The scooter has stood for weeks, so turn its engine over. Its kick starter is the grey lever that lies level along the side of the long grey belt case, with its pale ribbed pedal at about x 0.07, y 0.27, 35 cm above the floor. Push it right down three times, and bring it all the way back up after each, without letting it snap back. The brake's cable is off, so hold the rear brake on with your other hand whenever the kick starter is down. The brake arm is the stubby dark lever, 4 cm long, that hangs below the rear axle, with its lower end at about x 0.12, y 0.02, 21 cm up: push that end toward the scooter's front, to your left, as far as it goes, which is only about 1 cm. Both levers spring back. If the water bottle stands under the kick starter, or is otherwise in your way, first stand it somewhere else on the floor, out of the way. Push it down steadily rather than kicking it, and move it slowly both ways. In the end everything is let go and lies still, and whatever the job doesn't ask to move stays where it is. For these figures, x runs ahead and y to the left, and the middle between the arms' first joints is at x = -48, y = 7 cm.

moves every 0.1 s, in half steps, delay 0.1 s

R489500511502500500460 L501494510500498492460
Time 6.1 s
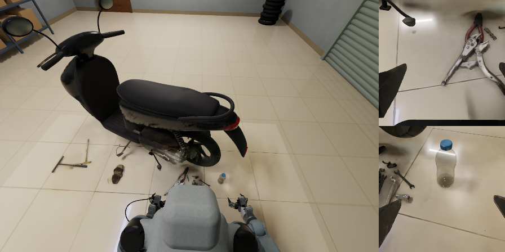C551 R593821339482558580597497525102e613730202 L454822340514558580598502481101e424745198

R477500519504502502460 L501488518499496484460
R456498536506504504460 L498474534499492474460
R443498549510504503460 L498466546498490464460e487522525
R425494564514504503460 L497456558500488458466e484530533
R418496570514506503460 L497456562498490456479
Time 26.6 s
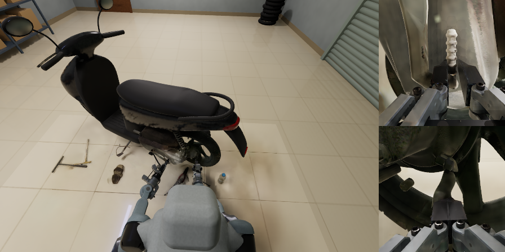C551 R523825418498522598600498502000e575780274 L464800402543510590531405496013e419774247

R468484502502494502500 L476586501510496536490
R468484502502494502500 L472584505512498535490
R468484502502494504500 L466582506512498537490
R468484502502494504500 L460578508510496538490
R468484502502494504500 L458572510512496535490
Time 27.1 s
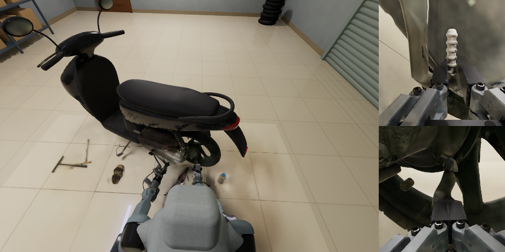C551 R523825418498522598600498502000e575780274 L461814404539508592558421482013e418774252

R468484502502494504500 L453568513512496535490
R468484502502494504500 L449566515512496535490
R468484502502494504500 L445562517512496537490
R468484502502494504500 L441558519514496537490
R468484502502494502500 L439550521514496533490
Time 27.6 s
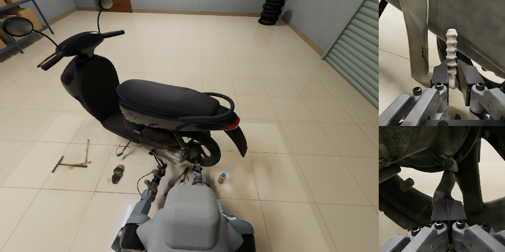C551 R523825418498522598600498502000e575780274 L455826407537505593580447472013e418775260

R468484502502494502500 L437546521512496531490
R468484502502494504500 L441536519509494526490
R468484502502494504500 L445530517507494522490
R468484502502494504500 L451522515505494516490
R468484502502494504500 L457516512503494510490e511504513
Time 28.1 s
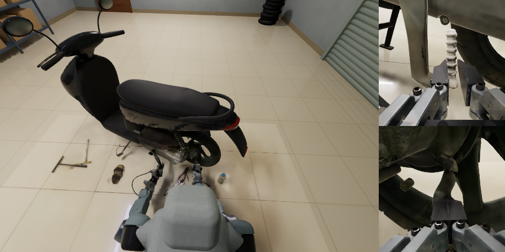C551 R523825418498522598600498502000e575780274 L447834411536503593590472466013e419776269

R468484502502494504500 L460512510500494506490e514504507
R468484502502494504500 L462510508500492504490
R468484502502494504500 L464508508500492504490
R468484502502494502500 L466508506500492502490
R468484502502494502500 L474504503496492496490
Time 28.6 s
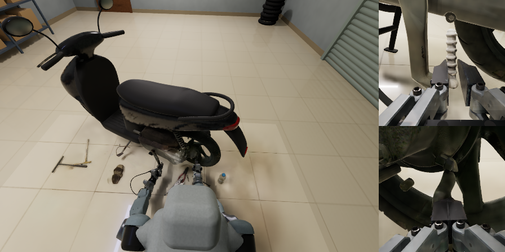C551 R523825418498522598600498502000e575780274 L445835411537502593591476465013e421776270

R468484502502494504500 L482500499493492490490
R468484502502494504500 L494490492489494483490
R468484502502494504500 L503484488485494475490
R468484502502494504500 L511478485482494471490e509504451
R468484502502494504500 L513474483482494469490e511504451
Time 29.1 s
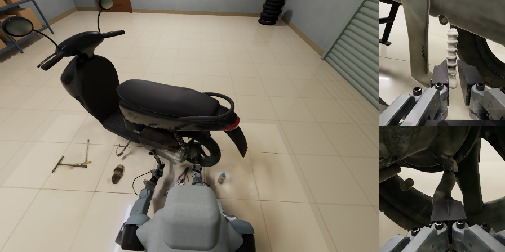C551 R523825418498522598600498502000e575780274 L450831409537505593585458469013e421777264

R468484502502494504500 L513470483482494467490
R468484502502494504500 L513470483480494467490
R468484502502494504500 L511468483480494467490
R468484502502494502500 L509466485480496467490
R468484502502494502500 L507466488480496467490
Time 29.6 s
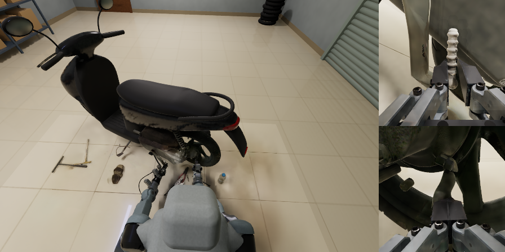C551 R523825418498522598600498502000e575780274 L458822405538508592570432477013e423777254

R468484502502494504500 L505468488480496469490
R468484502502494504500 L501466490480496469490
R468484502502494504500 L501464490480496469490
R468484502502494504500 L498462492478496469490
R468484502502494504500 L496462492478496469490e497494482
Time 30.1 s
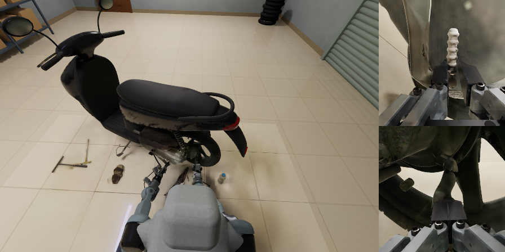C551 R523825418498522598600498502000e575780274 L463809403541510590545412489013e424776248

R468484502502494504500 L494464494480496469490e495494486
R468484502502494504500 L492466494480498471490
R468484502502494502500 L490468497481498473490
R468484502502494502500 L488472497481498473490
R468484502502494504500 L488480499483498477490e480492499
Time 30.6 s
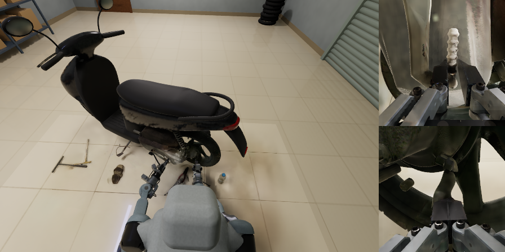C551 R523825418498522598600498502000e575780274 L464795402544511589517401504013e425776245

R468484502502494504500 L488488499485498483490e468488502
R468484502502494504500 L490498499490500495490
R468484502502494504500 L492500500494500502490
R468484502502494504500 L492504500494500504490
R468484502502494504500 L492500500e478492503
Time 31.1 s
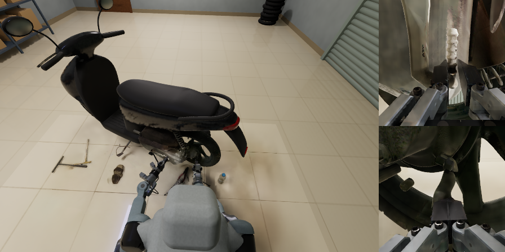C551 R523825418498522598600498502000e575780274 L463789403545512588506401511012e422775246

R468484502502494504500 L492500500e480492501
R468484502502494504500 L494500500
R468484502502494502500 L492500500
R468484502502494502500 L492500500
R468484502502494504500 L492500500
R468484502502494504500 L492500500
R468484502502494504500 L492500500
R468484502502494504500 L492500500
R468484502502494504500 L492500500
R468484502502494504500 L492500500
R468484502502494504500 L492500500
R468484502502494502500 L492500500
R468484502502494502500 L492500500
R478482497502494504500 L492500500500498500515
R488482493502494504500 L492500500500498500515
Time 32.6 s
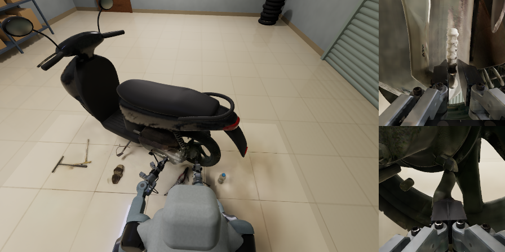C551 R523825418498522598600498502000e575780274 L462789403546514588506401512013e420774246

R497482488502496504500 L494500500500500500512
R501486486e530494496
R503490484e532492498 L495496490
R503494484 L489494479
R513494483 L484494469e474480469
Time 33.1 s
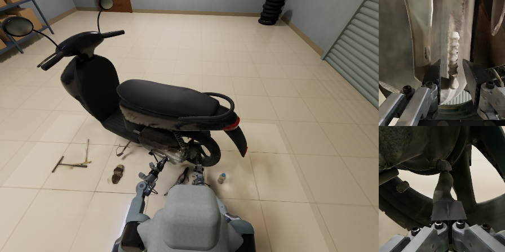C551 R526822415496521598600500504000e581778273 L461789402545514588506401513025e419773245

R517500479 L484492465e472478465
R512498459 L484492461500500502540
R505492444 L482492459502500500540
R498490424500498500540 L475490451502500500540
R493490414500498500540 L471492441500500500540
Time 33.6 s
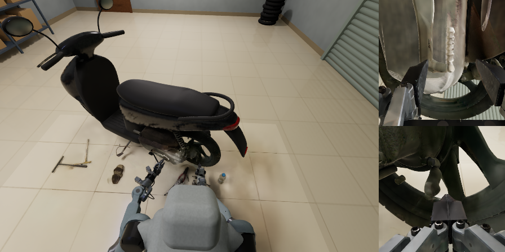C551 R529820405496520598600499504007e587777264 L455787391545514588507401512067e414767234

R493490406500498502540 L473490439500500500535
R491488402500498502540 L475490443500500500522e471456449
R494490424498500500540 L482492459500500500508e470462466
R493494444498500502540 L486496471
R495494474500500502535 L495496486
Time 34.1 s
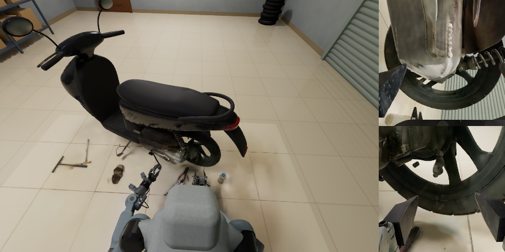C551 R529818387496521598600499505073e593775253 L449786380544514588507401512101e409760224

R497500488500500500522 L500496496
R498498496500500500510 L502496500
R496500496
R496500496
R498502496
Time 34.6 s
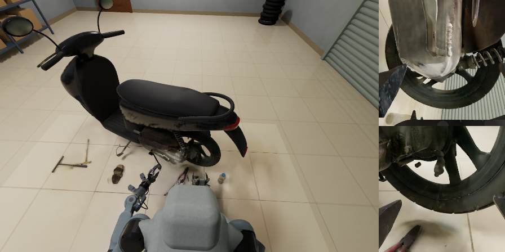C551 R529818384496520598600499504101e594774251 L449785379544514589507401512101e409759223

hold
hold
hold
hold
hold
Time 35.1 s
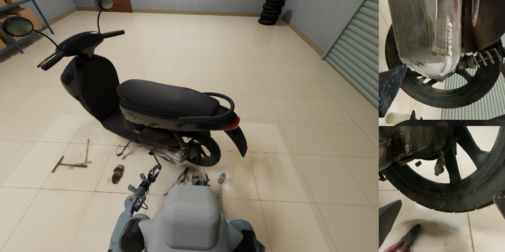C551 R528818384496521598600500504101e594774250 L449785379545514588507401512101e409759223

hold
hold
hold
hold
hold
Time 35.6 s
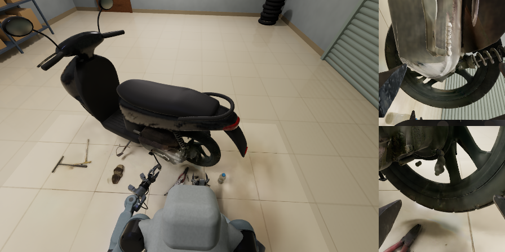C551 R528818384496521598600500504101e594774250 L449785379545514588506401512101e409759223

hold
hold
hold
hold
hold
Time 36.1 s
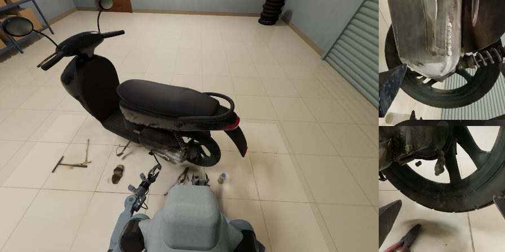C551 R528818384496521598600500504101e594774250 L449785379545514588506401512101e409759223

done
